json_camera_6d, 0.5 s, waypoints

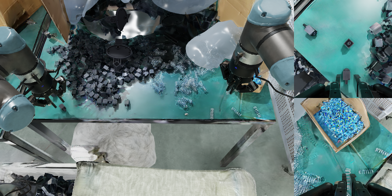R 281 -30 721, 7 49 87, 58 69 -44, 10. L -324 13 785, 7 49 87, 75 -60 28, 28. Camera 716, -7 -49 -87
{"right": {"position": [0.281, -0.030, 0.721], "rotation": [0.810, -0.537, 0.235, 0.581, 0.685, -0.439], "gripper": 0.010}, "left": {"position": [-0.324, 0.013, 0.785], "rotation": [-0.660, -0.629, 0.411, 0.748, -0.600, 0.283], "gripper": 0.028}}

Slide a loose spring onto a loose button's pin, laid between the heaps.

{"right": {"position": [0.151, -0.042, 0.739], "rotation": [0.563, -0.739, 0.371, 0.823, 0.459, -0.334], "gripper": 0.000}, "left": {"position": [-0.326, 0.014, 0.785], "rotation": [-0.665, -0.625, 0.409, 0.744, -0.605, 0.285], "gripper": 0.028}}
